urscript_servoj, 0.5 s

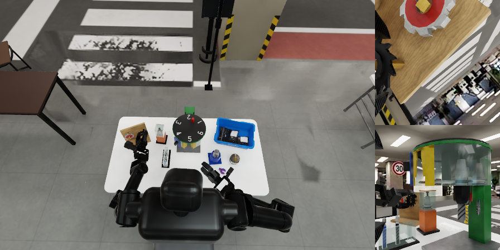R joints 7 -66 52 -122 -123 -12 31, 331 -107 222, 70 72 0, 0 0 -100, 92. L joints -9 23 -19 -78 74 -16 14, 605 336 133, 96 16 -25, 29 -64 71, 72. Camera -106 -16 1473, 51 0 -86, 2 -100 1
servoj([0.1208, -1.1436, 0.9072, -2.1351, -2.1549, -0.2139, 0.5421]) # right
rq_move(6) # right
servoj([-0.1586, 0.4030, -0.3296, -1.3580, 1.2840, -0.2751, 0.2494]) # left
rq_move(59) # left

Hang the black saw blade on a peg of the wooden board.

rq_move(8) # right
servoj([-0.2203, 0.3928, -0.3276, -1.2828, 1.2939, -0.2547, 0.2242]) # left
rq_move(94) # left
